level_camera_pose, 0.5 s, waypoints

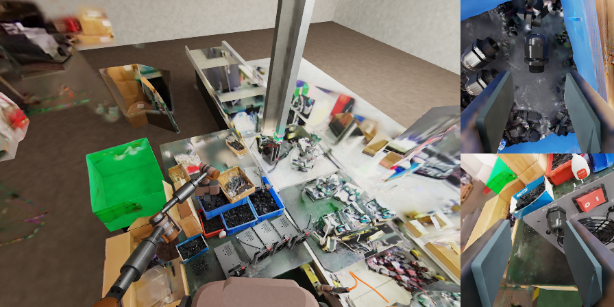R 69 1116 287, -66 41 63, 73 57 38, 35. L -131 1129 724, 0 100 0, -99 0 -12, 35. Camera 1315, 0 71 70, 100 0 0
R517779322434541563573557538035 L467782431500600500401500488035

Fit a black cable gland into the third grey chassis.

R517779322434541563573557538034 L468794430501600499401501487035
